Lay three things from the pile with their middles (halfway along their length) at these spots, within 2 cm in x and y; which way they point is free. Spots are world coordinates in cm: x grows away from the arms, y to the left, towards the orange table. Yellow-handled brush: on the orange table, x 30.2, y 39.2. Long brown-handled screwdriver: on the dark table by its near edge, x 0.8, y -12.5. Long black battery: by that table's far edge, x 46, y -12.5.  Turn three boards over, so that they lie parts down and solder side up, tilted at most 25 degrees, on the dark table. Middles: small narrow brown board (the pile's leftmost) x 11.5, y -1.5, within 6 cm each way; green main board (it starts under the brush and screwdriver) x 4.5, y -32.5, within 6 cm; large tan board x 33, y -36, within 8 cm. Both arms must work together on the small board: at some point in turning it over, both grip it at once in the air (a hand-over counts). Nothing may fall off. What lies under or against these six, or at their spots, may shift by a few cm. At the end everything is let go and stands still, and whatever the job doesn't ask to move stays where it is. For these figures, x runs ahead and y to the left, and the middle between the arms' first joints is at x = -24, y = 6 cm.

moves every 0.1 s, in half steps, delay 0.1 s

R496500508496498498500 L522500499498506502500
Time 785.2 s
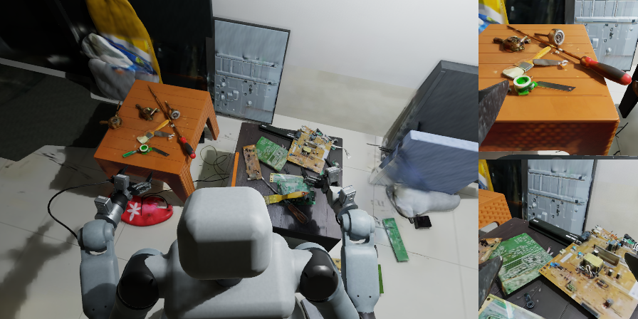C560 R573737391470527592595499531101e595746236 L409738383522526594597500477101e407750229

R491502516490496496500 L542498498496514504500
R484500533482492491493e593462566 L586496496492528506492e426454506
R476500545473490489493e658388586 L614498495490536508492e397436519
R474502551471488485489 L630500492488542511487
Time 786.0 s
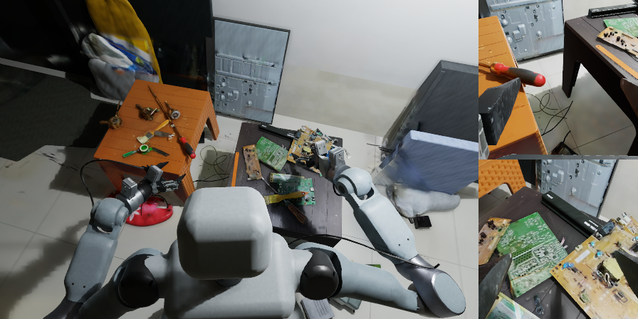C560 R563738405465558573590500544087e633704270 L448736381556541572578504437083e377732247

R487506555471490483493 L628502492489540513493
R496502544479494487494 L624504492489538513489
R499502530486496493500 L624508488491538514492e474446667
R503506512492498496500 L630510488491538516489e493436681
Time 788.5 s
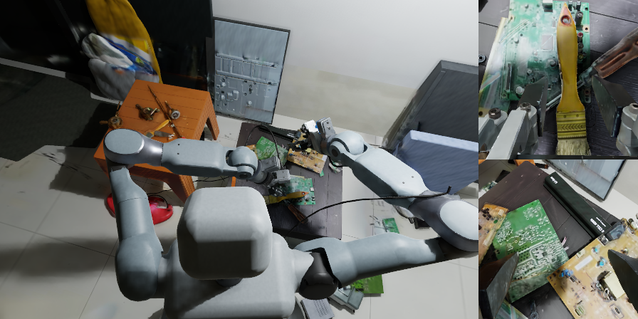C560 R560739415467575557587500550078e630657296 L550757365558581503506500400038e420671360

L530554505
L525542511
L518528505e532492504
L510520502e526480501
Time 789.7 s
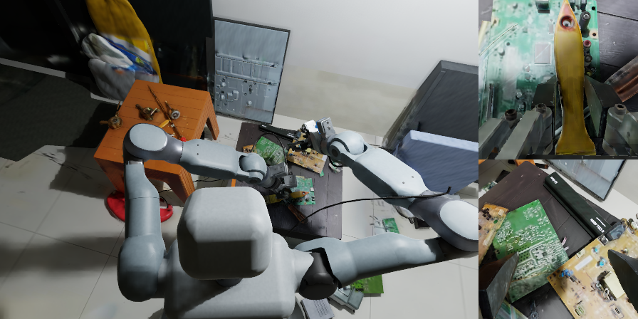C560 R560739415467575557586500550078e630657296 L558767366558581503505500400024e433667362

hold
hold
L494480500
L490458500
Re486464503 L478416505
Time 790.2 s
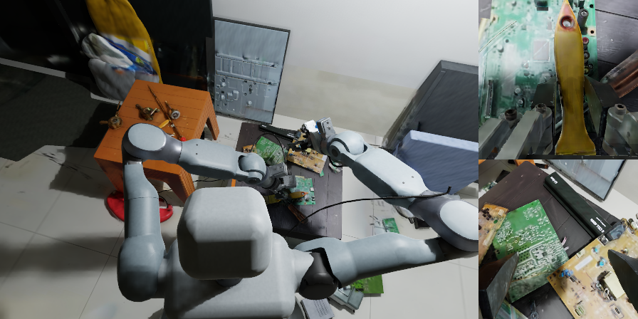C560 R560739415467575557586500550078e630656296 L556766365557582502505500400024e431665361

Re480452505 L462390506500502500490
L427412524502502502490e430426455
L400448535502504502490e417440450
Re484468505 L376484542500504504490
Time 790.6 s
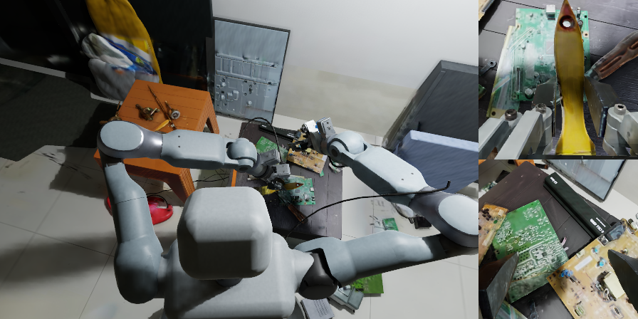C560 R560739415467575557586500550078e627651297 L545749368557582501503499400024e419654354

Re480460505 L376494542500504504490
L376498542500504504490
L378496542502504504490e431480447
R490504494498504500500 L378498544e437484447
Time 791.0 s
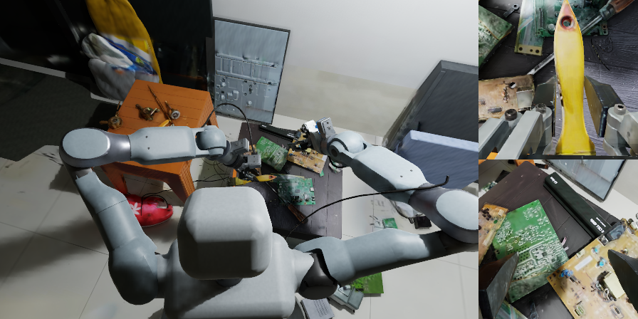C560 R560739415467575557586500550078e625646298 L519748376555584499498499400024e402650344

R479510489496506498500e477466517 L376498546500502504490
R455522478492508496500e464452534 L374500546500504504490
R442536467488514495500 L376500550502502504490
R426540460486514495500 L376502548500502504490
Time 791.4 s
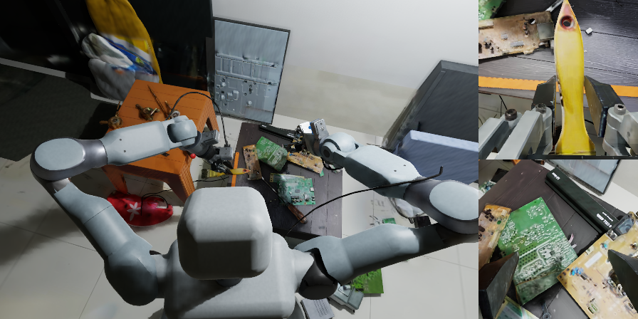C560 R555741413472578557590501543078e620640302 L494748384552585497495499400024e390649334

R422538460484514495500 L378504548500502504490e450532468
R424538462484514493500 L376506552502502504490e453540472
R426538462486514493500 L380506550500502502490
R424538460486514495500 L378508550500502502490
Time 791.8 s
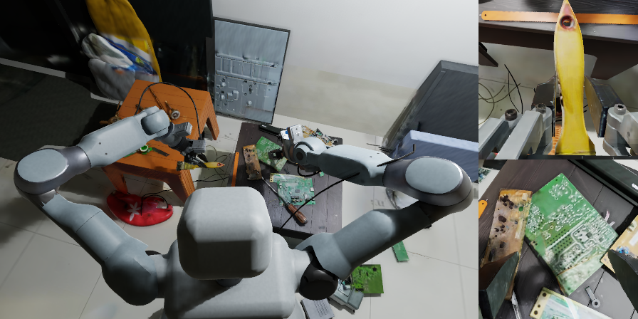C560 R541749406482584550595502531078e609633315 L468749392550587495491499400024e381654327

R424540460486514495500 L374512550502502504490
R428538463486514495500e446514577 L372516548500502504490e480536495
R430536465486514495500e458530576 L374516548500504504490e484540503
R445524477490510496500 L378518552502502504490
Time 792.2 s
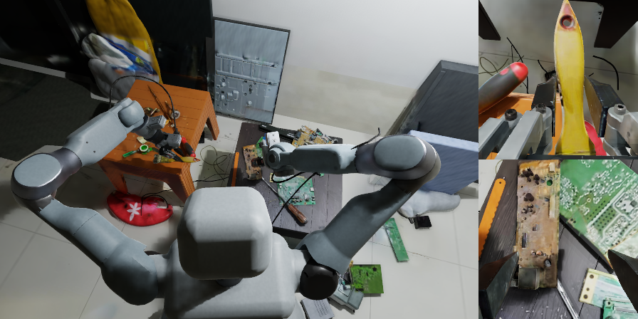C560 R527756398491590543598501518078e596631330 L443752400547588492486499401024e377659326

R461514486494506498500 L380516552502502504490
R484506497e513538525 L396534541
R492502498e527542515 L413552532500500504490
L445568517
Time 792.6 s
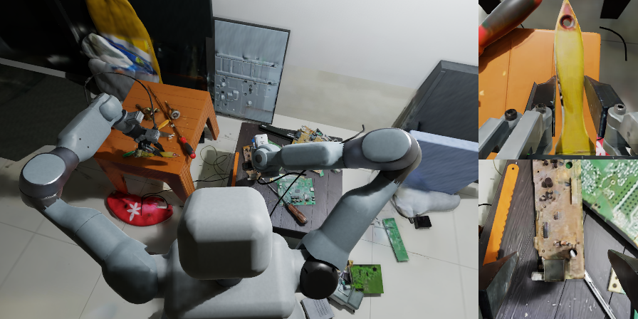C560 R521759395494592540599500514078e594637337 L421758409545589492484499401024e377665328

L469574512
Re522534509 L486558503
Re531544511 L492538500
R496502498 L500518504
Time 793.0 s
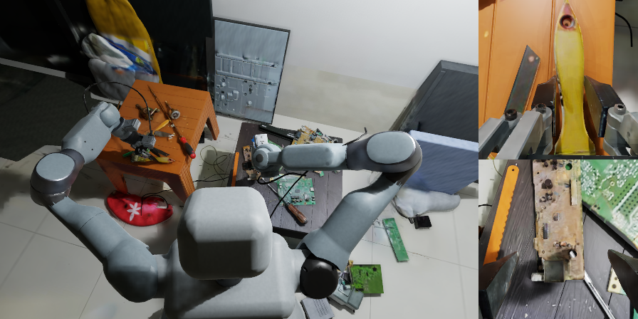C560 R521759395494592540599500514078e597642338 L415771410544589491484499401024e378670332

L500512502
Re510520506 L500506502
Re512520505
hold
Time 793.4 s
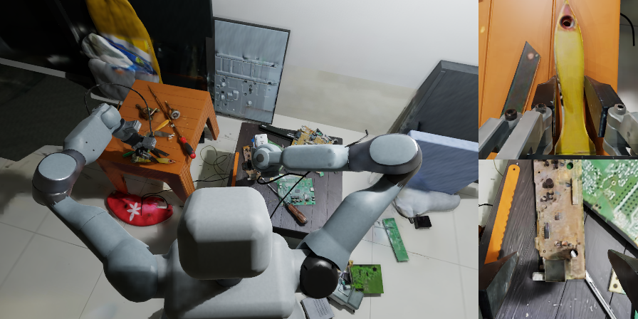C560 R520759395494592540599500514078e600646339 L415773410544589492484499401024e378671333

hold
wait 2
R500510506 L500498502500500500518
R498522510 L500498502500500500518
R495544518 L502498500500500500515
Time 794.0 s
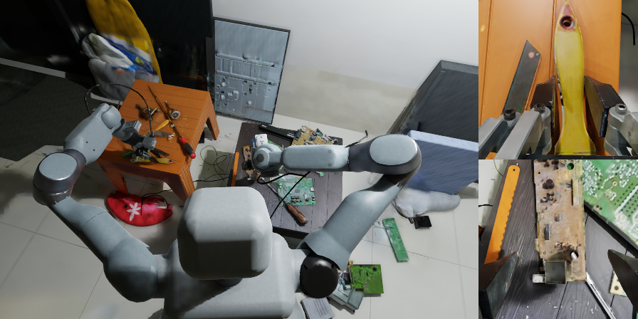C560 R520760396494592540599501514078e600648340 L414773410544589492484499401031e378671333

R495562524e498558536 L502500500500500500505
R499558522e504564532
R497546514
R497530514 Le506486504
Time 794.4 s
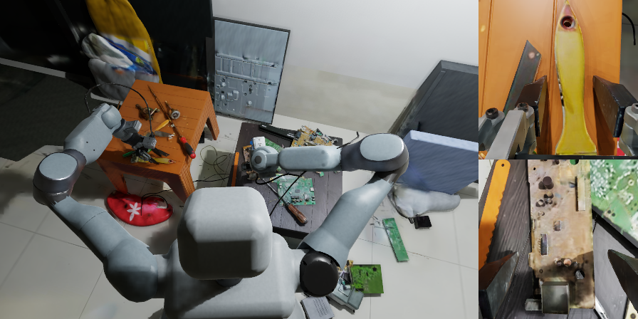C560 R520770400494592540599500514078e599656346 L415773411544589492484499401040e379671333

R496524510 Le508484504
R500518506e506530508
R500514502e510532504
R498506500500500500460 L502496500
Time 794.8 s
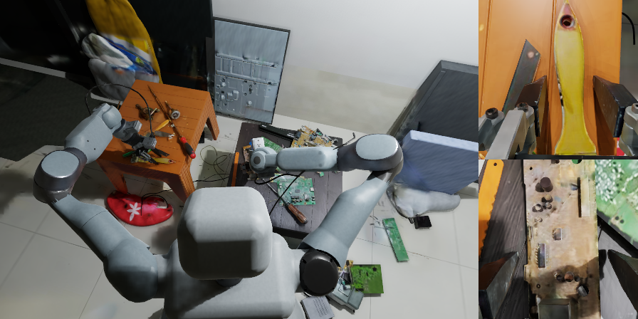C560 R519775402494592540599500514078e599661348 L415774410544589491484499401040e380670334

R498502500500498500460 L502496500
R500504498500498500460
R502504496498500500460e508518500
R502504496498500500460e508518500 Le506488504
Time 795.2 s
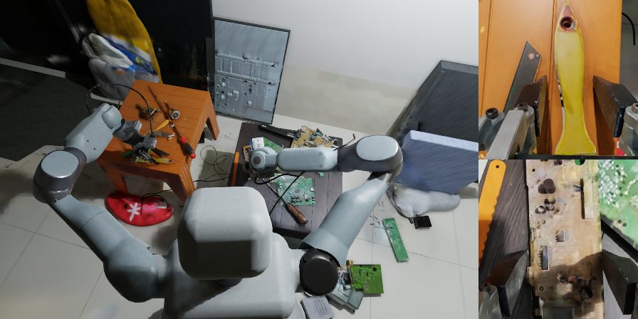C560 R519775403494591540599500515062e600663348 L415773410544589491483499401040e380669334

R500504496498500500460 Le506488504
R500504496
R502504496
R502504496
